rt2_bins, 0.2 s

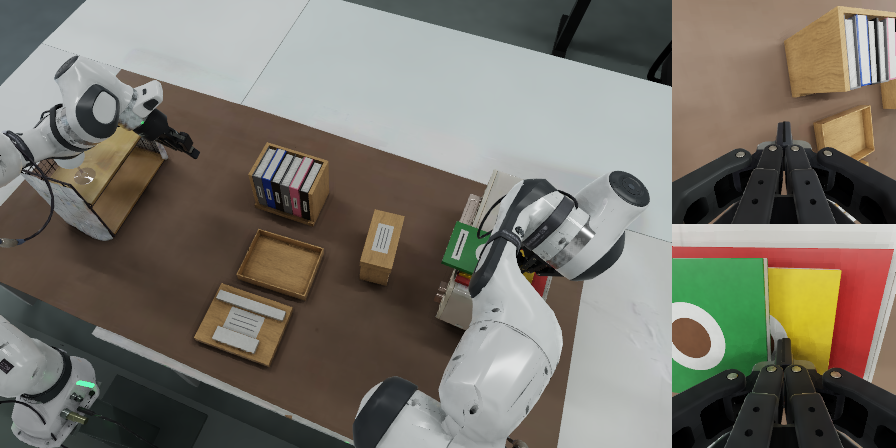R 553 -539 242, 0 17 -99, -3 -98 -17, 0. L 591 290 201, 21 -50 -84, -14 -87 48, 1. Camera 5 -341 1189, 46 19 -87, 38 -93 0

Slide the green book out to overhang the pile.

0 128 128 128 128 128 128 255 128 128 128 128 128 128 251
